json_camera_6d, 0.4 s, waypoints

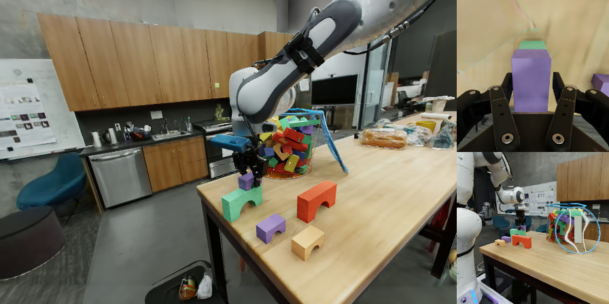R 75 100 595, 10 95 30, 63 17 -75, 54. Camera 364, -9 -95 -29
{"arm": {"position": [0.075, 0.100, 0.595], "rotation": [0.766, -0.269, 0.583, 0.634, 0.168, -0.755], "gripper": 0.054}}

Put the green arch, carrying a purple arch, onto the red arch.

{"arm": {"position": [0.056, 0.085, 0.575], "rotation": [0.757, -0.260, 0.600, 0.646, 0.162, -0.746], "gripper": 0.064}}
